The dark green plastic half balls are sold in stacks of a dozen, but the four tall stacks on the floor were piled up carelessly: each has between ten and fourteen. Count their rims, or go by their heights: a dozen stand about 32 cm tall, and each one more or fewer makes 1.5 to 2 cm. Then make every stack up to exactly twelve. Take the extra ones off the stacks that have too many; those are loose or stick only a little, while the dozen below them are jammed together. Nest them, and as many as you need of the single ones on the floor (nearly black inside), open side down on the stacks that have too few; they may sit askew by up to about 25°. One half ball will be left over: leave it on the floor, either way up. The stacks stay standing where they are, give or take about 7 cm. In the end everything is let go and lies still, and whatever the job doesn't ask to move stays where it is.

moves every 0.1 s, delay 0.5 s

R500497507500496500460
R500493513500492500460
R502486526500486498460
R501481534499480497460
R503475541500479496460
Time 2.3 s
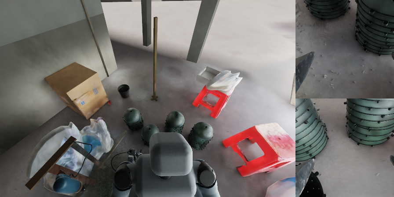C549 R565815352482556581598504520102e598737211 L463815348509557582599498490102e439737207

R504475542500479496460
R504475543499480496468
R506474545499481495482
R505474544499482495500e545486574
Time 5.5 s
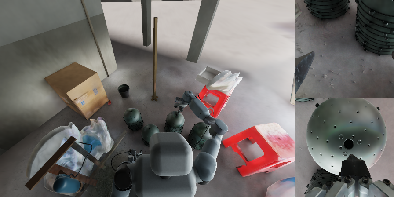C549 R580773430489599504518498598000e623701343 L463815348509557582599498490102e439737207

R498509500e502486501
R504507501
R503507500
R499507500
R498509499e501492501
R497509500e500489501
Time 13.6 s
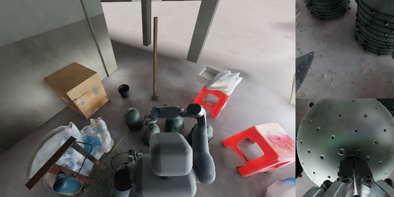C549 R502789394486599500485498599003e581666360 L463815348509557582599498490102e439737207

R501506501500500500511e492496500
R500506500500500500511e490495500
R502505502501500499511
R501504502501500499496
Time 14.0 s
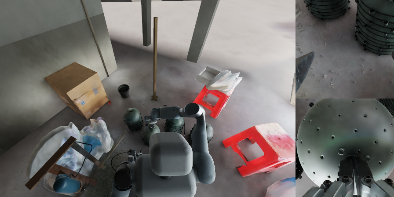C549 R502791394485599500485498599003e578664360 L463815348509557582599498490102e439737207

R500502500
hold
hold
hold
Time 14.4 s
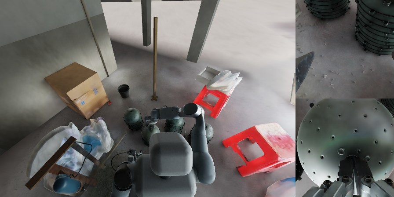C549 R502793393485599499485498599003e576663360 L463815348509557582599498490102e439737207

R500500500
hold
hold
hold
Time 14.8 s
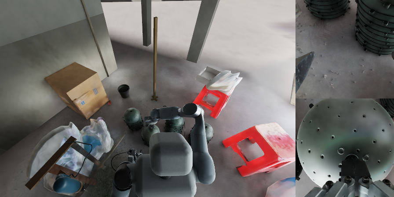C549 R502794394486599500485498599000e576663360 L463815348509557582599498490102e439737207

hold
R502489500
R503479500
R507460500497503504500
R510447499493507508500
R514451502489511514540
R514462500485514517540
R518472499483515517540e541501487
R516475500484515518540e536503487
R523479501484516516540
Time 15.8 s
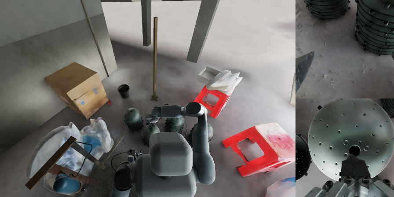C549 R505783392483598496488502599000e581658358 L463815348509557582599498490102e439737207

R524480501484516517540
R524481499483515517533
R526481497483515517520
R528482498483515517509
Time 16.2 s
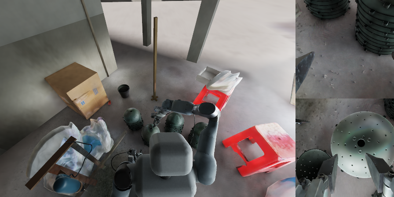C549 R510768390457588480504524597046e599656352 L463815348509557582599498490102e439737207

R531483497483515517500e533517479
R533485497483516517500
R536486496483516517500
R537486495483515517500
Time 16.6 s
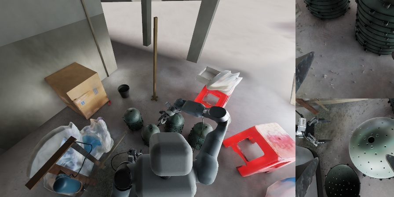C549 R517761389435571473514547587093e614661347 L463815348509557582599498490102e439737207

R538487495483515517500
R540488494483515516500
R542489493483514516500
R535490494486512514500
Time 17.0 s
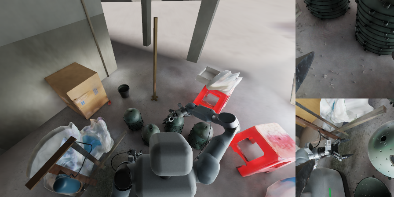C549 R528752387414544475516571569101e628669338 L463815348509557582599498490102e439737207

R530494495488510511500
R520495495492507508500
R512499497495504504500
R505498498498501502500
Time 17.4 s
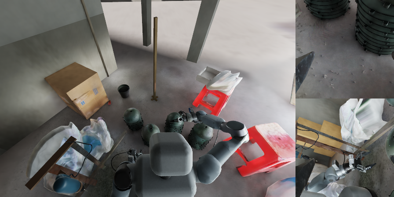C549 R545744384401512490507590542101e641677325 L463815348509557582599498490102e439737207

R502499499
hold
hold
hold
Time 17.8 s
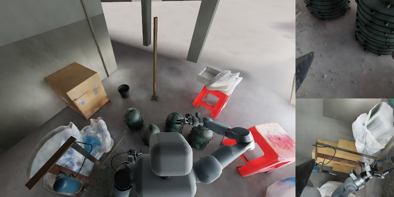C549 R556741382400497502498596528101e646681317 L463815348509557582599498490102e439737207

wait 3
L500497505505501502460
L500493511509502504460
L501490519516504507460
L501483528523505510460e487513516
L502484532524506513460e487520523
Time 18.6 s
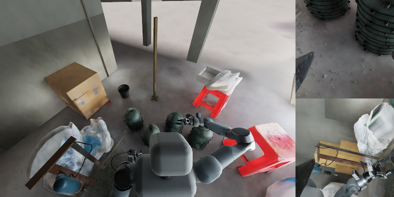C549 R556741382400496503497596527101e646681316 L463815348509557582599498490102e439737207

L504483536524507515460
L504481544523506518470
L503479549521505520485
L504476555516503522500
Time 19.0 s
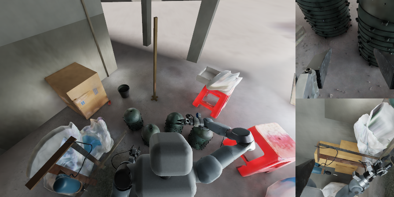C549 R556741382400496503497596527101e646681316 L463811354509544590599506487060e438739208

L504475558511501525500
L505473560506499525500e494523546
L504474560502497524500e493521548
L506475559498497521500
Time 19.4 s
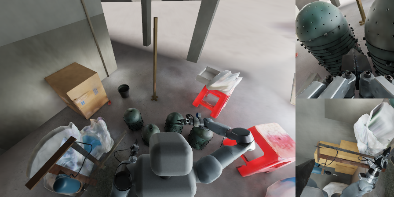C549 R556741382400496503497596527101e646681316 L464802372513508599591539485000e435750221

L506478558495496519500
L505479557491496515500
L507481556488496512500
L507480552488497510500
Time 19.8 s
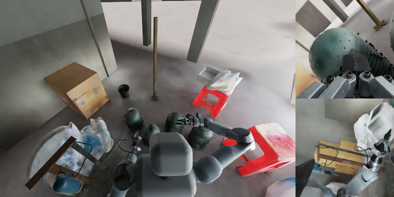C549 R556741382400496503497596527101e646681316 L464793396512501599570571491000e435761239

L508483548487498507500
L505487542486500506500
L503488538486501506500
L498491533486502506500e508491554
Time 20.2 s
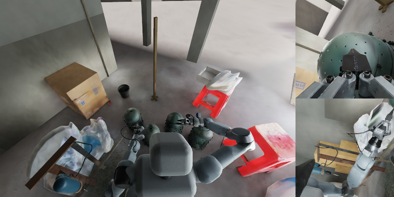C549 R556741382400496503497596527101e646681316 L465787418504517599549586484000e434767260

L498491530486503505500e513490549
L494493526484503504500
L490490526483504505500
L486489522481505505500e501469556
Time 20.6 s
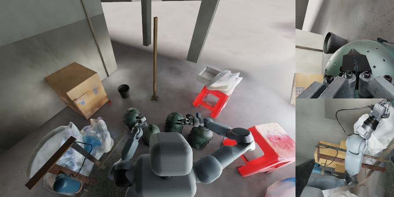C549 R556741382400496503497596527101e646681316 L467783434499535594541585468000e434768285

L484489518479505505500e506465555
L481488510476503503500
L476487505473503503500
L471489498475501501500
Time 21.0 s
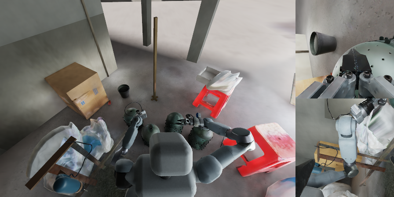C549 R556741382400496503497596527101e646681316 L466780446500559580532576444000e435760309

L468491493478498500500
L470497486481497501500
L457495487485495506500
L471498487488497504500
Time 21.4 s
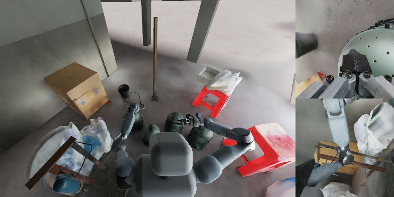C549 R556741382400496503497596527101e646681316 L461777450501580560524558422000e435747329

L476498489491497504500
L483499493495498503500
L488499496497499502500
L495500497
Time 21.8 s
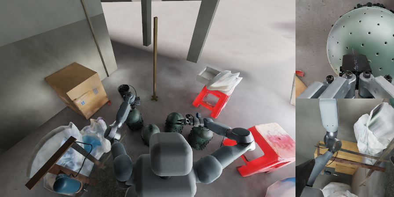C549 R556741382400496503497596527101e646681316 L451773446503596527524526406000e425719344

L496499499
hold
hold
hold
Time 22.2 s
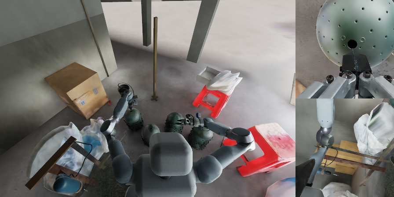C549 R556741382400496503497596527101e646681316 L444773442499599517526516405000e421706347

hold
L500503500
L500506501
L500509502
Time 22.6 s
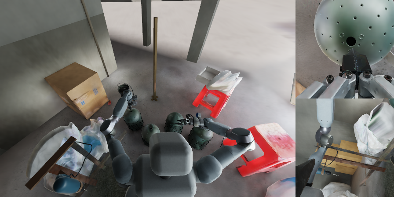C549 R556741382400496503497596527101e646681316 L443773442499599516526515405000e421705347

L501509501e499494501
L501508501e498492501
L495507502
L497508502
L499508502
L501509501e500495501
L501509501e500494501
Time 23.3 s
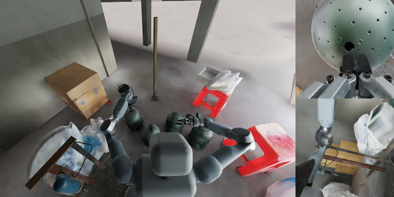C549 R556741382400496503497596527101e646681316 L444776442500599515526515405000e421705348

L495507502
L497505502
L500505501
L502506501
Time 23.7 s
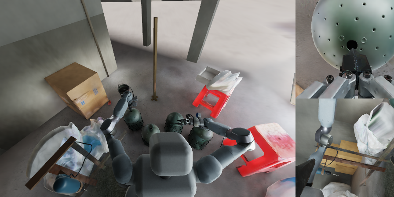C549 R556741382400496503497596527101e646681316 L443778443500599515526515405000e421704348

L501507501e500494502
L501506501e500492502
L496504502
L498504502
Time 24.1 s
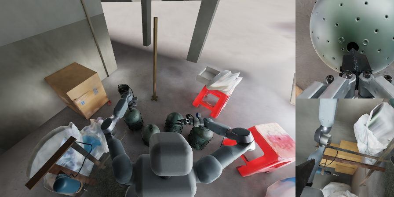C549 R556741382400496503497596527101e646681316 L442780443499599516527515405000e421703348

L501505501
L501506501
L501506501
L501506501e501495501
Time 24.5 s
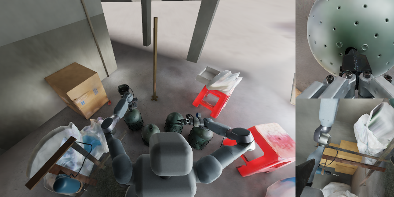C549 R556741382400496503497596527101e646681316 L443783443499599515526515405000e421702349

L501506501e501494502
L498505501
L500503501500500501515
L500501500500500500515
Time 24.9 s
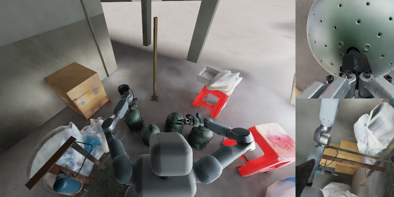C549 R556741382400496503497596527101e646681316 L442784444499599515526515405000e422702349

L500500500500500500513
L500500500500500500513
L500498500500500500512
L500496500500500500512e498490501
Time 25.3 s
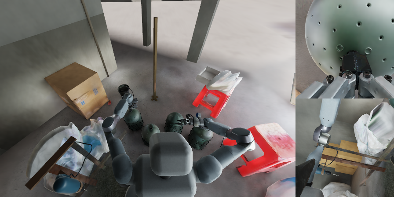C549 R556741382400496503497596527101e646681316 L442786444499599515526515405000e422701349

L500493500500500500512e498487501
L498491501501500501512
L499492502501500501512
L500492502500500501512
L501495501500500500512
L501494501501500500512
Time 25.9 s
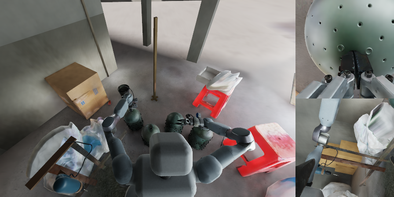C549 R556741382400496503497596527101e646681316 L443785444500599515527515405003e422699349

L500493501500500500512
L500491502500500500512e500488501
L500491502501500500512e500486501
L498492502501501501512
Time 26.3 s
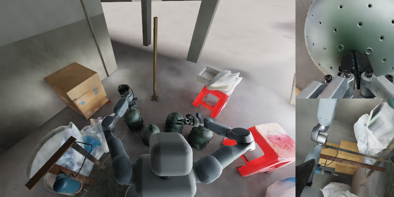C549 R556741382400496503497596527101e646681316 L442782444499599515526515405003e422696350

L499496501500500501512
L500499501500500500512
L500500501500500500512
L500500501500500500512
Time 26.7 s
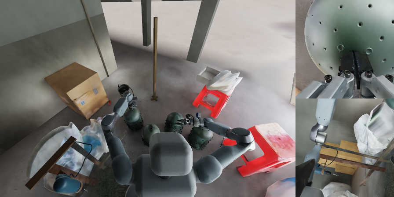C549 R556741382400496503497596527101e646681316 L443780443500599515527514405003e421694350

L501500501500500500512
L502500500500500500512
L501500500500500500512
L500500500500500500512
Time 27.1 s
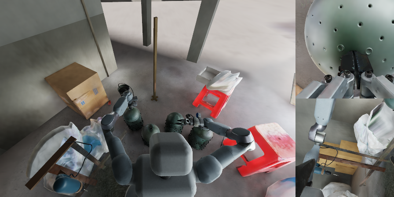C549 R556741382400496503497596527101e646681316 L442779444499599515526515405003e421692350

L500500500500500500512
L504490497501501500512
L508480494501501500512
L518465486501502499512
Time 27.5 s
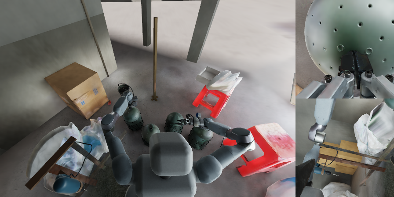C549 R556741382400496503497596527101e646681316 L442779444499599515526515405003e422692350

L527457479501503498512
L532462475501504498512
L533471474500504498512e489473491
L530482474500503498512e497452493
L522487479501501500512
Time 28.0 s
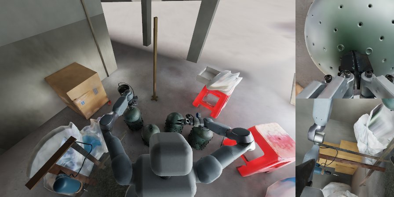C549 R556741382400496503497596527101e646681316 L445773442499599516526515405003e419689349

L514494479501500502512
L515498478501500503512
L519503474500500502512
L523505472500500502512
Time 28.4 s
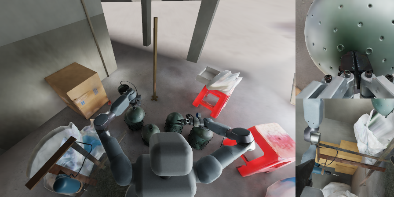C549 R556741382400496503497596527101e646681316 L458760431505599515523514404003e414678345

L527509468500500501512e527463496
L531511465500500501512
L532517463499499502512
L536521461499499501512e535480503
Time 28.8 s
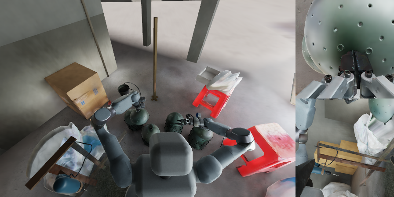C549 R556741382400496503497596527101e646681316 L467758423506599516524514404003e418658343

L533528464500499502512
L528534467500499503512
L522537472499499502512e529507513
L518534479499500502512e528507512
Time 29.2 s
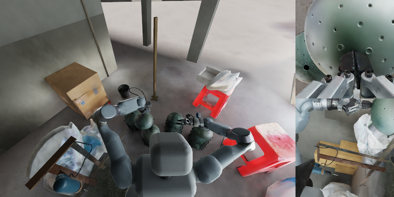C549 R556741382400496503497596527101e646681316 L482762409507599516526514405003e429644342

L507524490500500502512
L504516494500500501512
L501507499501499501512e512497501
L500502499500500500512e511494499
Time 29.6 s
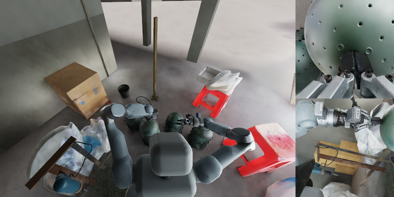C549 R556741382400496503497596527101e646681316 L496774396504599516529514405003e441641345

L498499502501501500512
L498499502501500500512
L499500501500500500512
L499499501500500500512
